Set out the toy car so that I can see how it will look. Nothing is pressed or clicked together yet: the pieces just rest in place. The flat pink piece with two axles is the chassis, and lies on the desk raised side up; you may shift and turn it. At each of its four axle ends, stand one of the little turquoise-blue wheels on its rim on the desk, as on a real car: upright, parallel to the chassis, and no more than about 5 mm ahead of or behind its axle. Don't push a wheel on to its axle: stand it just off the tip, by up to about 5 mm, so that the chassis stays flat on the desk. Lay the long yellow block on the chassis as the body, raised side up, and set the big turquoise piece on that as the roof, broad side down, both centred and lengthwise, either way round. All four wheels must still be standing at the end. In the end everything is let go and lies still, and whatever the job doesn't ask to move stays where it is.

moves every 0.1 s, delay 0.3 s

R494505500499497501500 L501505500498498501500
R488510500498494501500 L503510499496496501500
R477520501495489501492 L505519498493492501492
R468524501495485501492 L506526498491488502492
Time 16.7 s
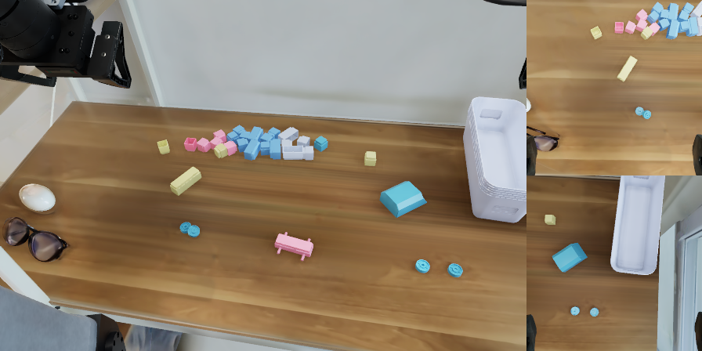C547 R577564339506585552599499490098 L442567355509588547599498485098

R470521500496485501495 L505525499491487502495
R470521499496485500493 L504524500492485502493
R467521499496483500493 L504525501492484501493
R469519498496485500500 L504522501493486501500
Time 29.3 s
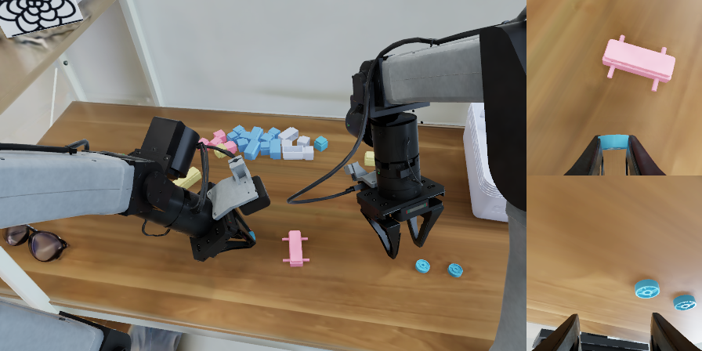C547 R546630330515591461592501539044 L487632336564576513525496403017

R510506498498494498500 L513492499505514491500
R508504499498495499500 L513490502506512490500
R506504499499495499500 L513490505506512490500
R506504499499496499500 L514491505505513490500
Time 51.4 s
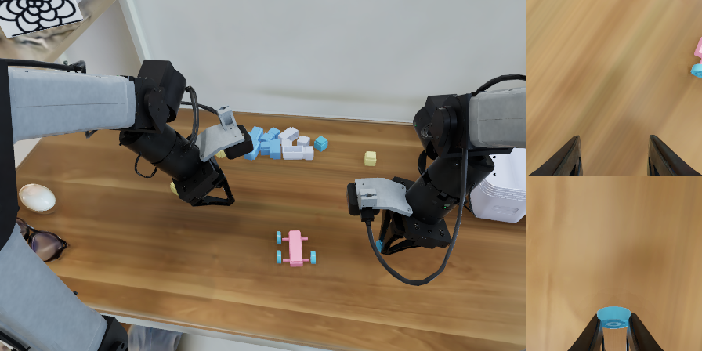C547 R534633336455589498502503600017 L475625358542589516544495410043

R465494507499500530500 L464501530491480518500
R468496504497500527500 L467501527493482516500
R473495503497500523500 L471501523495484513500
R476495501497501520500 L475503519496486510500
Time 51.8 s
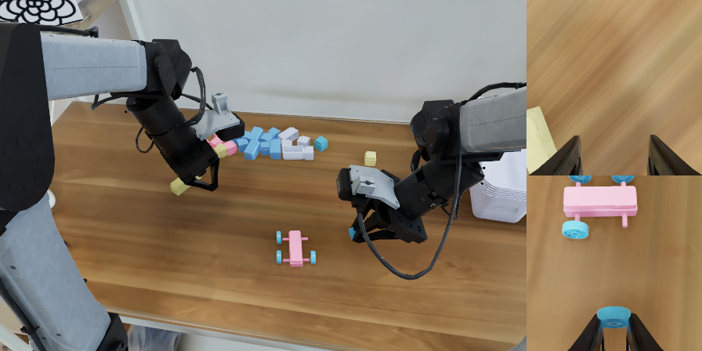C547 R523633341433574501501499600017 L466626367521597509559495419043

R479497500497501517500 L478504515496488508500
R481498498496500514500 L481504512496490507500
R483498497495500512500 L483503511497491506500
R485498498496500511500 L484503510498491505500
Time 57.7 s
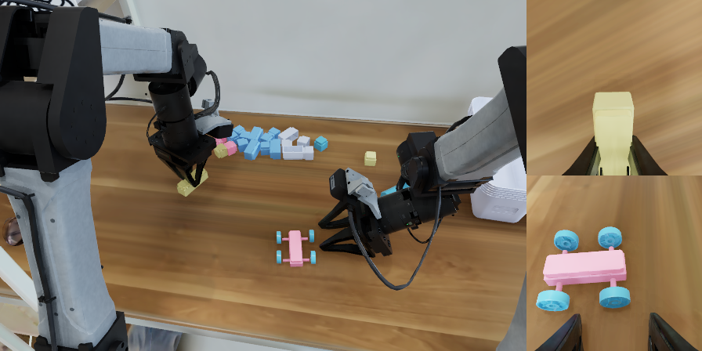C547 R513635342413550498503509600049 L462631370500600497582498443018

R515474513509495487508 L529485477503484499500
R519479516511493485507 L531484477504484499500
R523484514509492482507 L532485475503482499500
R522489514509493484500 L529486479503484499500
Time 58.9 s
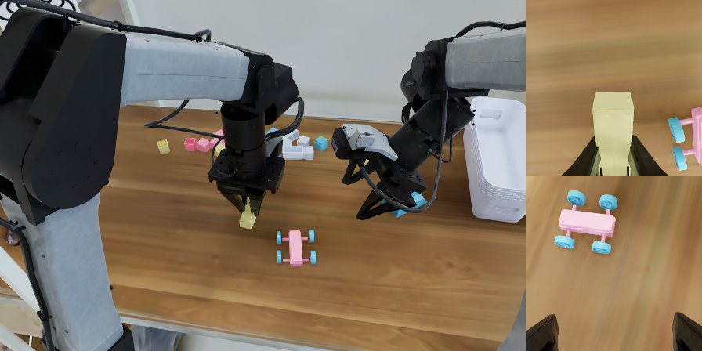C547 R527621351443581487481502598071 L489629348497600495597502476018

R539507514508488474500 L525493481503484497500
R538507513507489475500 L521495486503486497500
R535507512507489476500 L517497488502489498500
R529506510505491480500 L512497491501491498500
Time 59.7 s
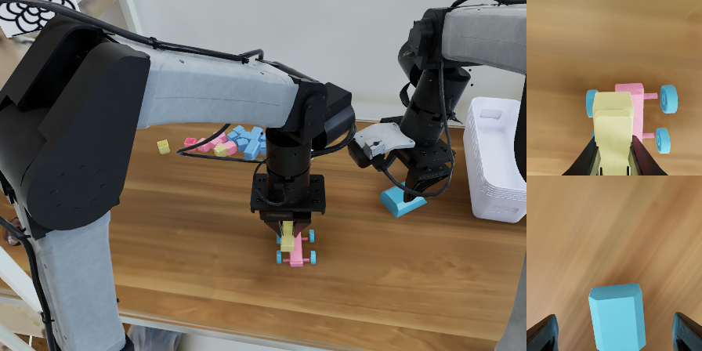C547 R545624358484598491462502592071 L502630339498600498600502496018

R513511500502496491500 L506498495
R512512499501496491500 L506498495
R512512497500497492500 L505498495500498499500
R510510497500497493500 L505497495
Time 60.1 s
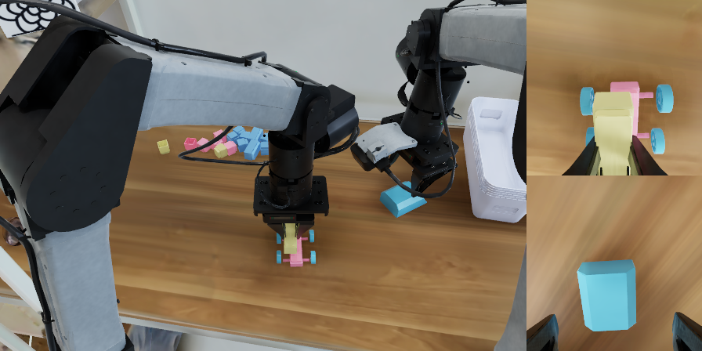C547 R548625362492600497458499591071 L503630338498600498600502498018

R508509495499498495500 L504497496
R506507494498499496500 L504497496
R504506494498500497500 L504497496
R504506495498500497500 L504497496
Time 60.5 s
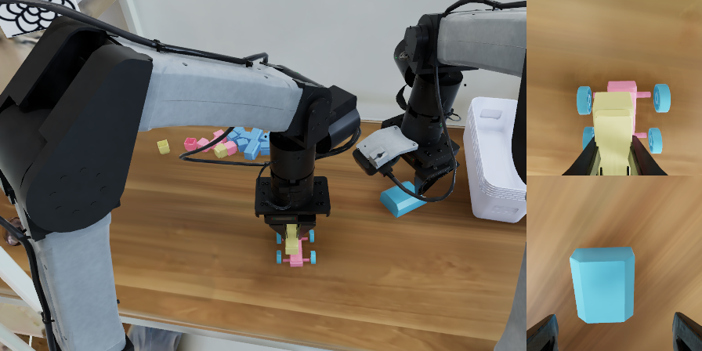C547 R550627363497600499455500589071 L503631338498600499600502498018

R504506495 L504497496
R503505495 L503498497
R502504497 L502498499
R501502499 L501498500
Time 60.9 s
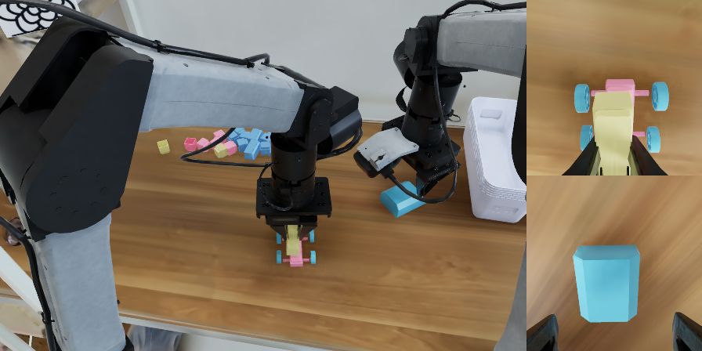C547 R550627362499600498455501589071 L504631338498600499600502499018

L501498500
L500498500
L500498500
L501498500
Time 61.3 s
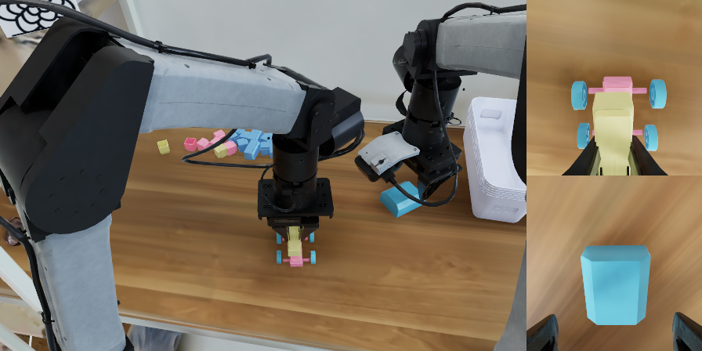C547 R551628361500600497455503589071 L504631337498600499600502500018

L501498501
L501498501
L501498501
L501498501
L501498501
L501498501
L501498501
L501498501
L501498501
L501498501
L501498501
L501498501
L501498501
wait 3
R499508500 L501502499
R499514501 L501504498
R499514499 L501505497
R499512498 L500507497
R499509499 L499508498
R500509500 L498509498
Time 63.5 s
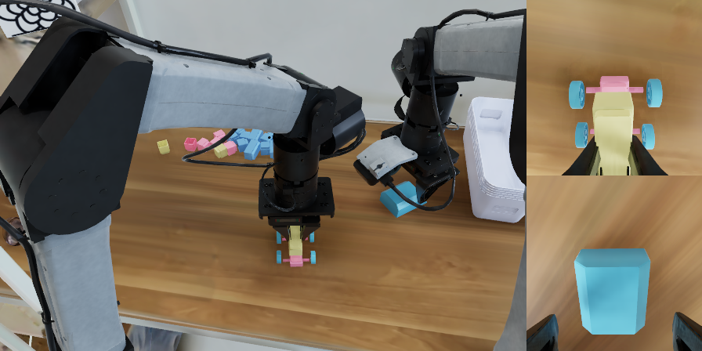C547 R551632362500600497454503589071 L504630337499600499600501499018

R500507500 L497509497
R500507499 L496510496
R500507500 L496511496
R500506500 L496512496
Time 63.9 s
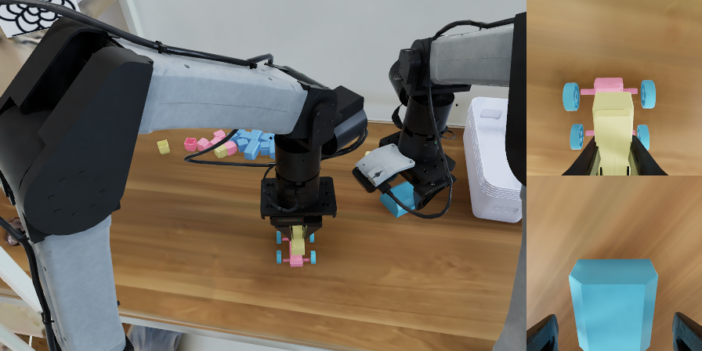C547 R551635362500600497454503589071 L505630338500600500600500499018

R500505499 L495512495498499502500
R500504499 L494513495498499503500
R500502500 L494513494498499503500
L494512494498499503500
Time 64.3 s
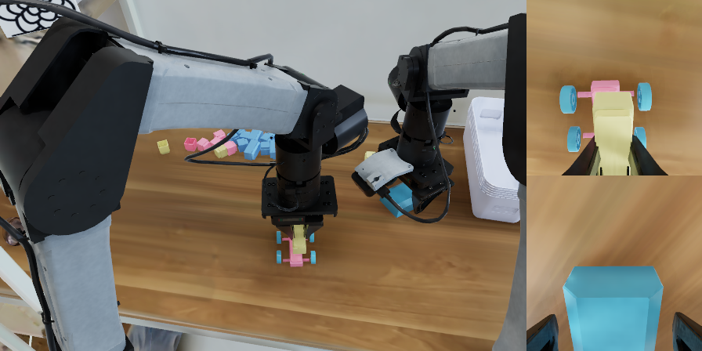C547 R551637362500600497454503589071 L506630338501600501600499499018

L494512494498499503500
L494512494498499503500
L495510496
L497507497
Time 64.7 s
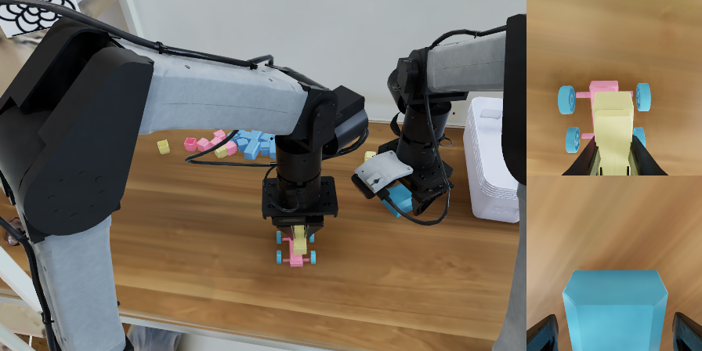C547 R551638361500600497454503589071 L506631338500600501600500499018

L498505499
L499505499
L499504499
L499503499
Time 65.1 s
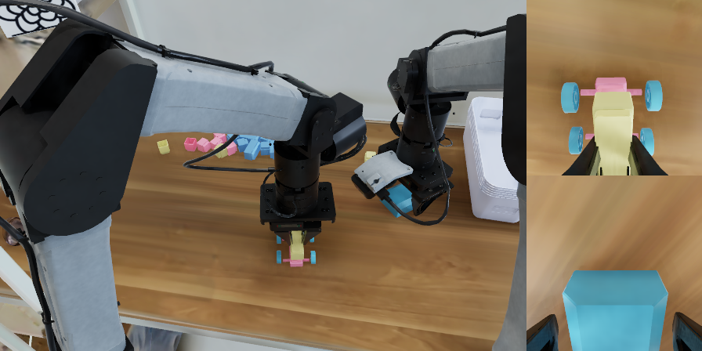C547 R551638361500600497454503589071 L505632337499600500600501500018

L499502500
hold
hold
hold
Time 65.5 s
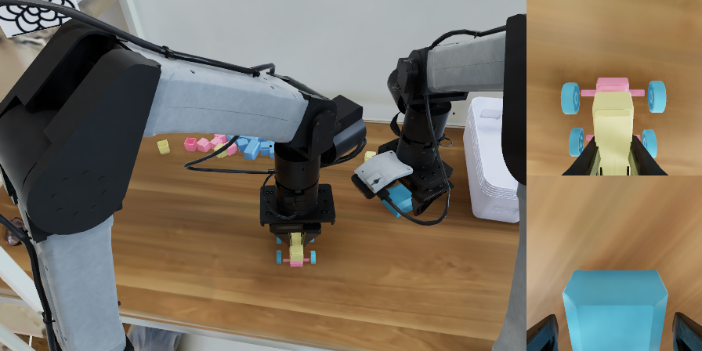C547 R551638361500600497454503589071 L505633337499600499600501500018

hold
R500500500501501500467 L500500500500500500530
R500500500501501500467 L500500500500500500530
R500500500500501500484 L500500500500500500517
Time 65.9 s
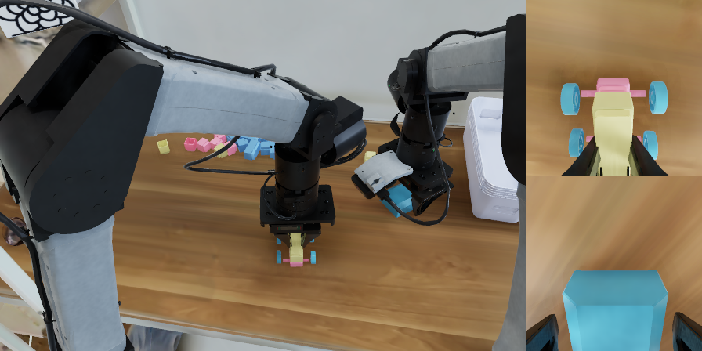C547 R551638361500600497454503589071 L505633336499600499600501500018

hold
hold
hold
R500498499500500500506 L500498500
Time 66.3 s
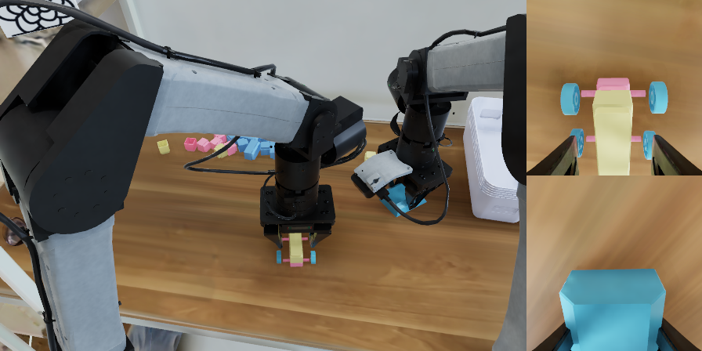C547 R551638362500600498455502589043 L505633336499600499600501500047

R500497499 L500496500
R498490499500504500500 L500490500
R496483498501508500500 L500484501
R492472499501514500500 L502475502
R490462501503518500500 L506467505502500497500
R486458505506523500500 L503467507504500496500
R484458506508526500500 L500470508506501495500
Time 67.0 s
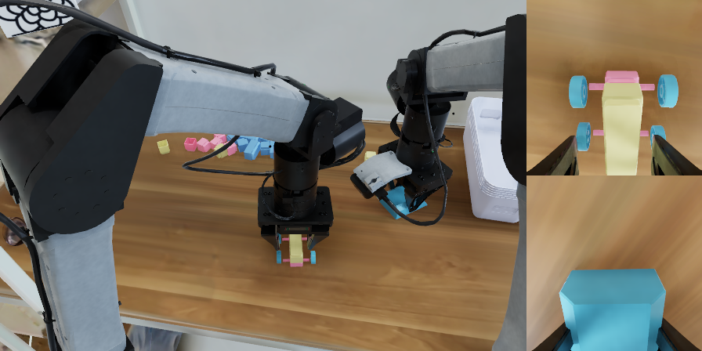C547 R550637359501600492461507592043 L503632335496600496600504500047

R481464503508528500500 L493467509508501495500
R480470501507529500500 L488464510510501496500
R479474499506530500500 L481461511511502497500
R479476498506530500500 L475462513512502498500
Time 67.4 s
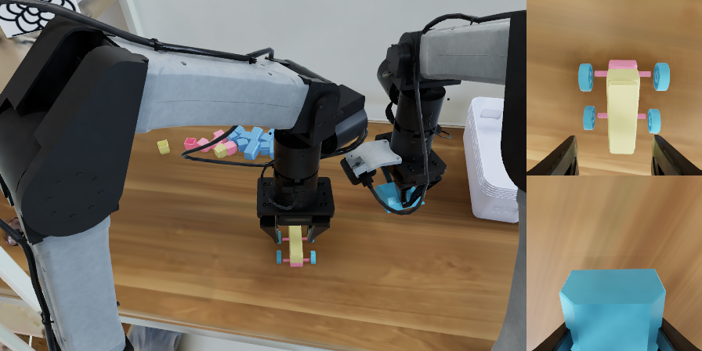C547 R546630358501600493482507598043 L503626335497600497600503500047

R478477498506531500500 L472463513512502499500
R479478497506531501500 L470465512512502500500
R479480495505531501500 L469467510511502501500
R479482494505531501500 L468467510511502501500
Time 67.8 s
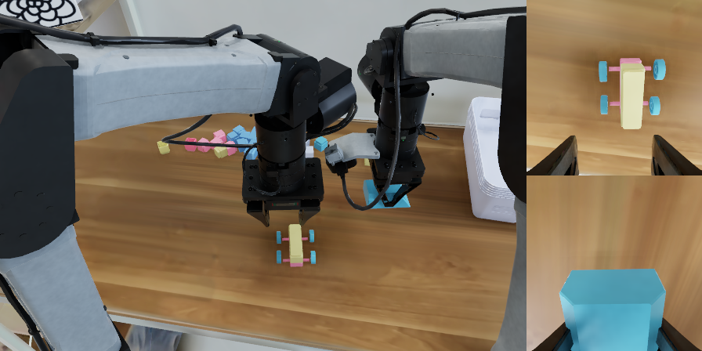C547 R539627356501600494509506599043 L499616337501600506600499499047

R478485492504531501500 L468467510511503501500
R478486490503531501500 L469467510512503501500
R479488489503531501500 L469467509512503501500
R479489488503531501500 L469466509512503501500
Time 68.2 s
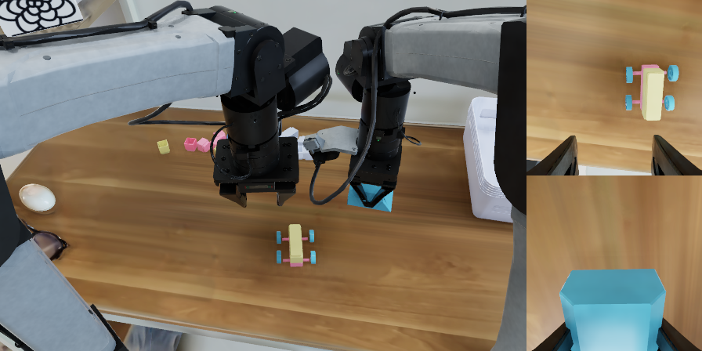C547 R532625354501600497537503593043 L491607339501599515600499498047

R479489488503531501500 L470467509511502501500
R478489489503531501500 L472467509511502501500
R479489490503531501500 L475467509511502501500
R479490490503531501500 L477465509511503500500
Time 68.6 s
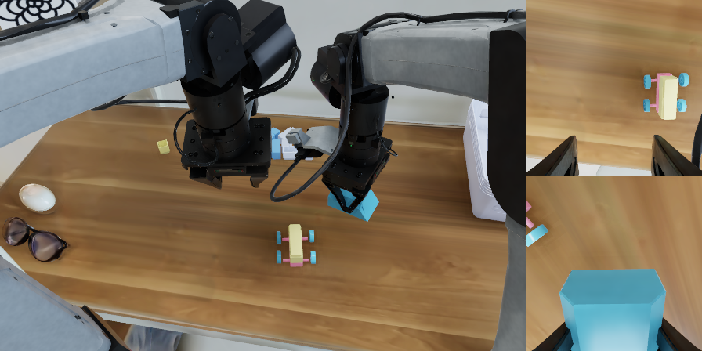C547 R525624350501600497561502579043 L483600341501597523600499497047

R479490490503531501500 L479466509511502500500
R479490490503531501500 L480468508511502500500
R479491490503532501500 L482471507510502500500
R479492490503532501500 L482473506509502500500
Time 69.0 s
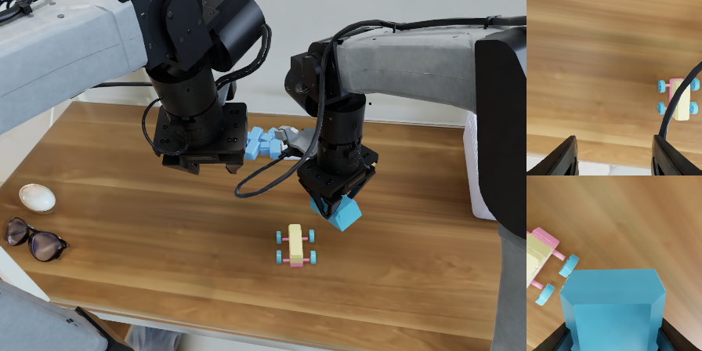C547 R518624347501600498581500559043 L477593343502596528600500495047

R480493491503530502500 L485475505508502500500
R483494493502527502500 L487477504508501500500
R487495494502523501500 L489479504507501500500
R489497496502519501500 L489481503506500500500
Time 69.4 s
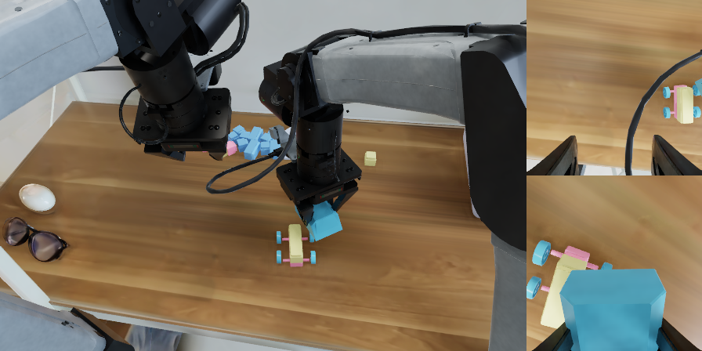C547 R511624342502600498594499534043 L473589344502594533600500494047

R490498497502516501500 L490482503506500500500
R491500498502514501500 L491483503506500500500
R493502498501512501500 L492483503506500500500
R493503497501511500500 L492483502506500500500
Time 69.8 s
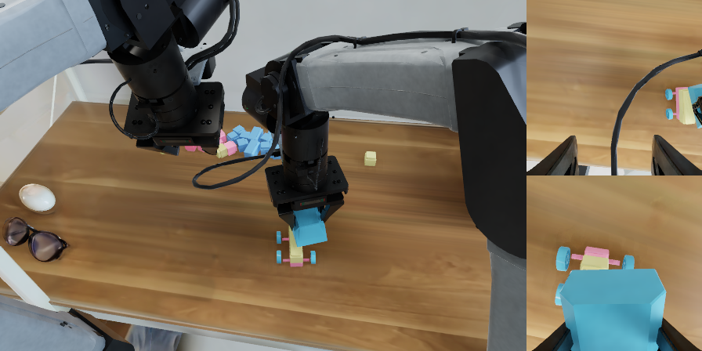C547 R508624340501600499599499514043 L472588344502594534600500493047

R494503497500510500500 L492483502506500500500
R496503497500507500500 L491483502506500500500
R499503499500504500500 L492484502506500500500
R500502500 L493487502505500500500
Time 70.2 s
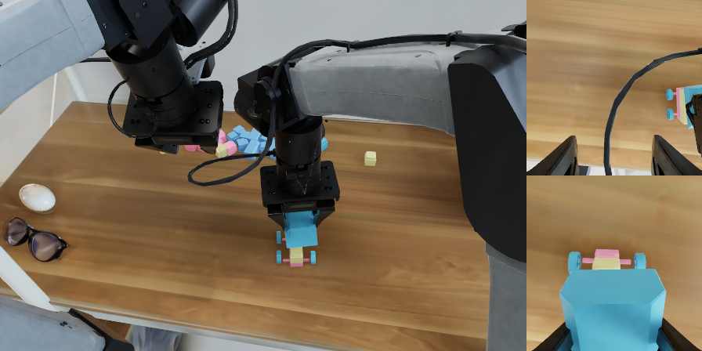C547 R505625339500600500600500503043 L472587344503594534600500493047

L495491502503500500500
L495491502503499500500
L497493501
L498495500
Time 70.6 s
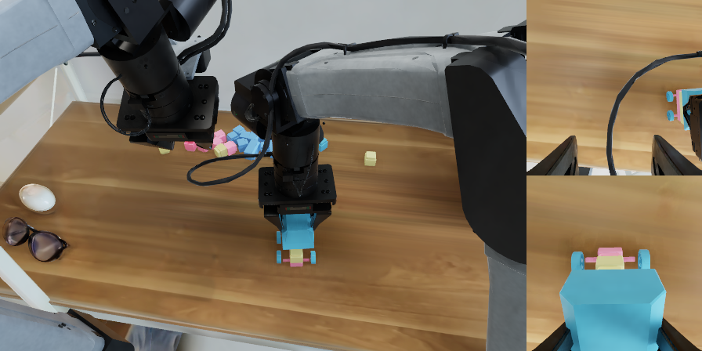C547 R505625339500600500600500500043 L471585345503593537600500493047

L498498500
hold
hold
hold
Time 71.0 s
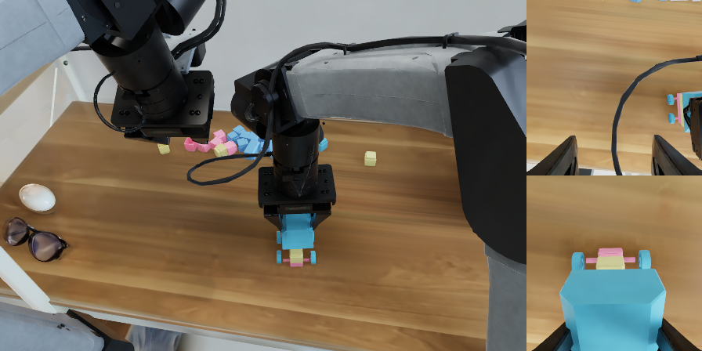C547 R505625339500600500600500500043 L470583345503592539600500493047

hold
R499503499
R498506498
R498505497
R499505498
R499505499
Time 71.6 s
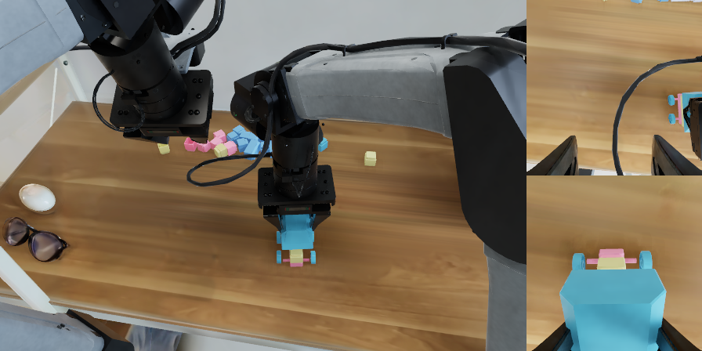C547 R504626339500600500600500500043 L470583345503592539600500493047

R500505500
R500505499
R500503500
R500502500
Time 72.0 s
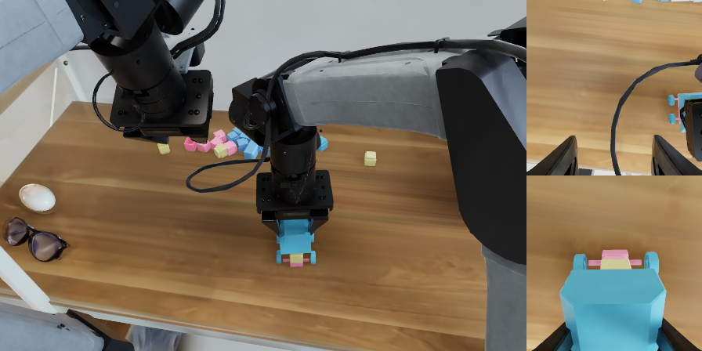C547 R504628338500600500600500500043 L470583345503592539600500493047

hold
hold
hold
hold
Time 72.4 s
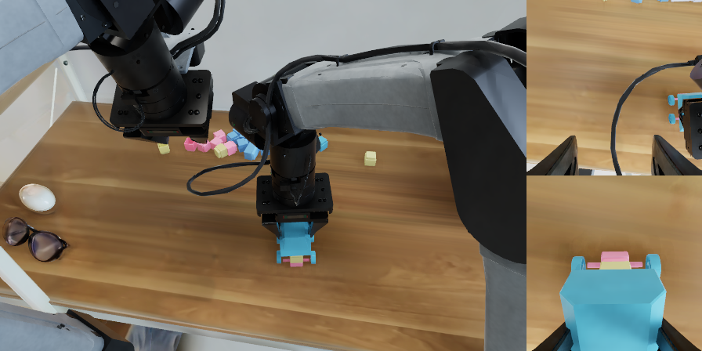C547 R504629338500600500600500500043 L470583345503592539600500493047

R500500500500500500533
R500500500500500500533
R500500500500500500518
hold
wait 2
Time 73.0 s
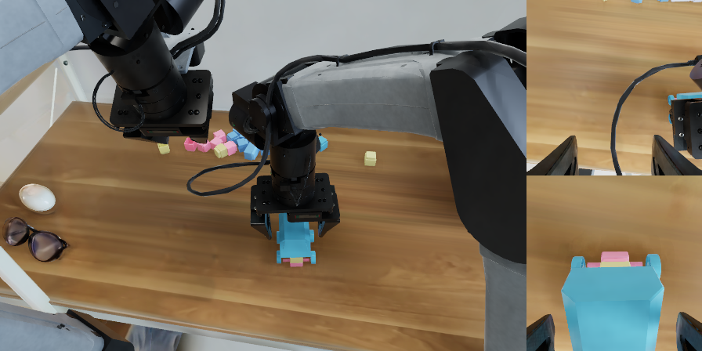C547 R504629338500600500600500500075 L470583345503592539600500493047

R500498500
R500496499
R500490500
R500484500
R498476502
R495467506503500502500
R497460508507500503500
R501456508511500503500
R508443506515500503500
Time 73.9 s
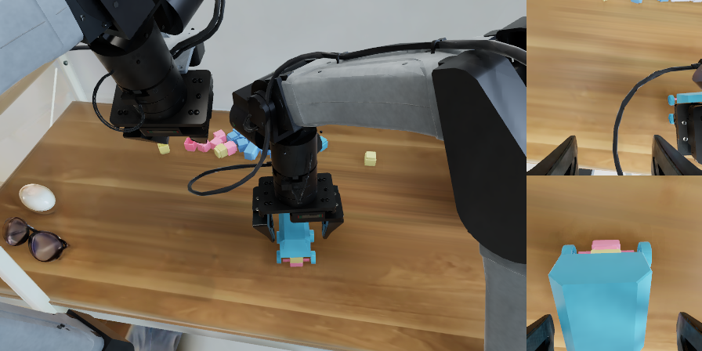C547 R505626337503600496600497500076 L470583345503592539600500493047

R513430508520500503500
R509442509518500503500
R505461510514500502500
R503479507508500501500
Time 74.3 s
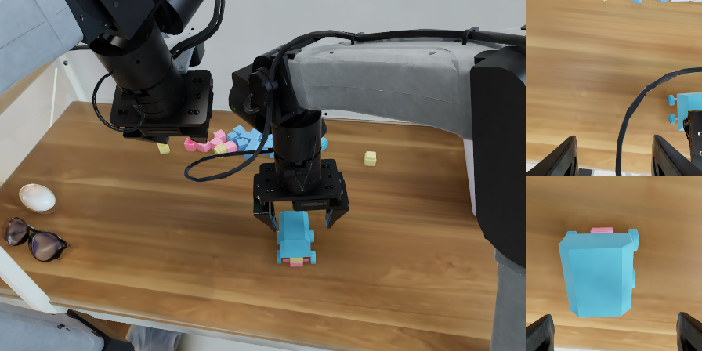C547 R507615336502600502600498500076 L470583345503592539600500493047

R502485505505500500500
R502485505505500500500
R502485505505500500500
R500486505505500501500
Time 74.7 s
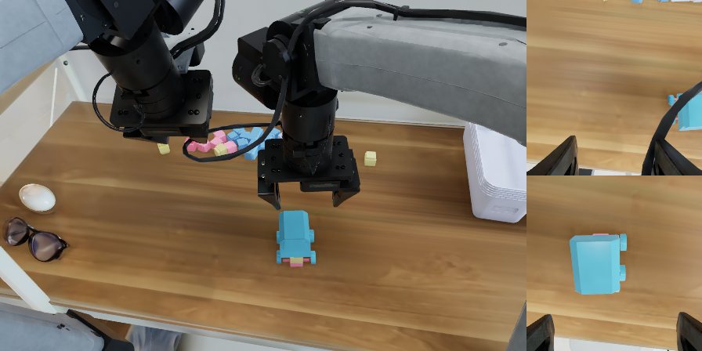C547 R508609337500600510600500500076 L470583345503592539600500493047

R500489503504500501500
R500492501
R500496500
hold
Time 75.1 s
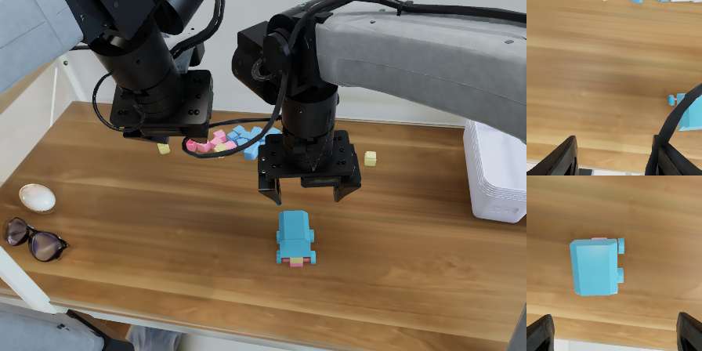C547 R508606339501599513600499500076 L470583345503592539600500493047

hold
hold
hold
hold
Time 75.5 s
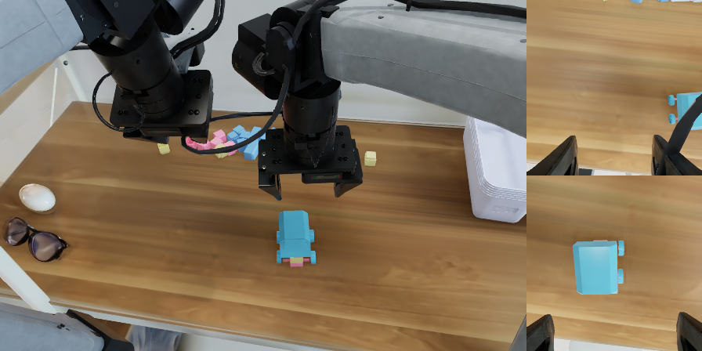C547 R509605339500599515600500500076 L470583345503592539600500493047

hold
hold
hold
hold
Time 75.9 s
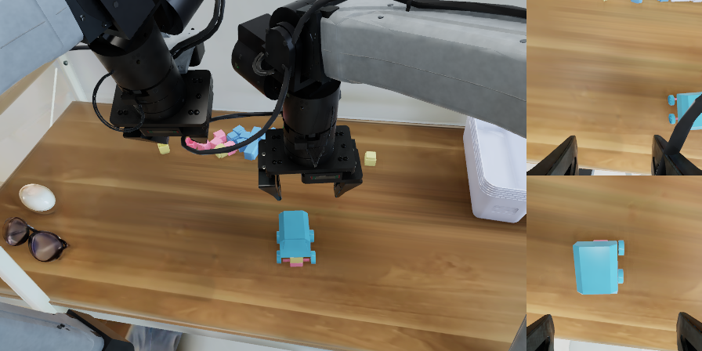C547 R509605339500599515600500500076 L470583345503592539600500493047

hold
hold
hold
hold
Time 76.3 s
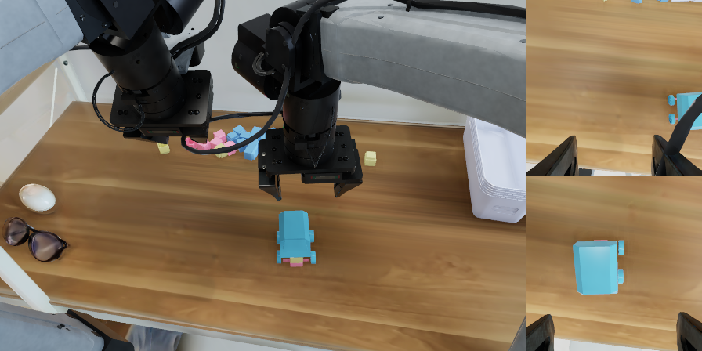C547 R509605339500599515600500500076 L470583345503592539600500493047

done
